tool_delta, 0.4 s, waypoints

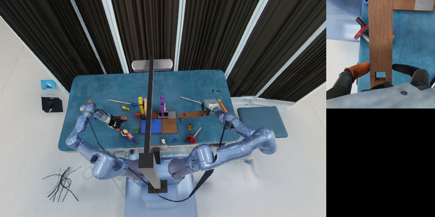R 269 1036 527, -27 94 -22, -14 18 97, 35, tips 2 99 115, -9 129 136, -13 79 74, -29 85 66, -47 88 59. L -278 1128 520, 97 7 25, -10 99 11, 50, tips 0 96 121, 14 140 136, 23 76 91, 36 82 76, 55 87 71. Camera 1265, -1 88 48, 100 1 0

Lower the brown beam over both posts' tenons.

R649555460504501496465t500500500i500500500r500500500 L500500500500500500507t500500500i500499500
